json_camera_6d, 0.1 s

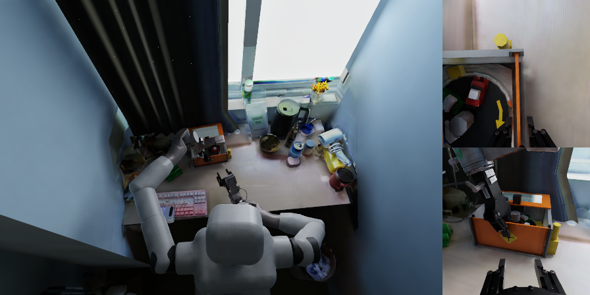R 8 139 1351, -38 -65 66, 92 -35 18, 43. L -65 61 1422, 37 41 83, 18 85 -50, 21. Camera 1335, -2 -50 -87
{"right": {"position": [0.008, 0.139, 1.351], "rotation": [-0.118, -0.677, -0.727, 0.918, -0.354, 0.181], "gripper": 0.043}, "left": {"position": [-0.065, 0.061, 1.422], "rotation": [0.914, -0.330, -0.237, 0.178, 0.849, -0.498], "gripper": 0.021}}

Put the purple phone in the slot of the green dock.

{"right": {"position": [0.008, 0.139, 1.351], "rotation": [-0.117, -0.677, -0.727, 0.917, -0.354, 0.183], "gripper": 0.044}, "left": {"position": [-0.066, 0.054, 1.413], "rotation": [0.912, -0.336, -0.236, 0.186, 0.850, -0.493], "gripper": 0.022}}
